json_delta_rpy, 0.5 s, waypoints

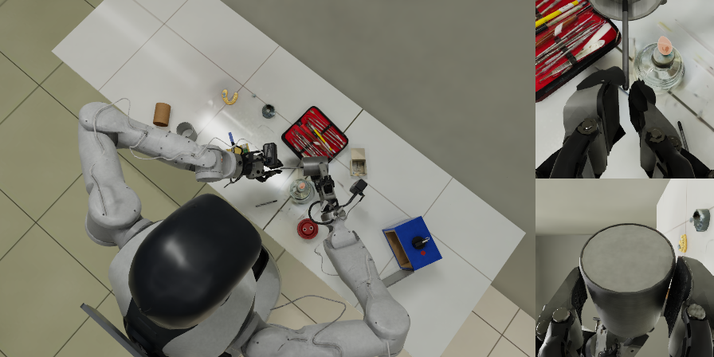R 486 -55 172, 61 79 0, -2 2 -100, 64. L 397 47 161, 58 -62 -53, -73 -69 0, 4. Camera 172 -92 1348, 15 12 -98, 64 -77 0

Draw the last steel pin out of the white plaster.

{"right": {"position": {"x": -0.4, "y": -0.1, "z": -0.2}, "rotation": {"roll": -0.1, "pitch": 0.0, "yaw": 0.0}, "grip": 0.20}, "left": {"position": {"x": -16.0, "y": 14.5, "z": -2.8}, "rotation": {"roll": 0.2, "pitch": 0.4, "yaw": -0.1}, "grip": 0.00}}
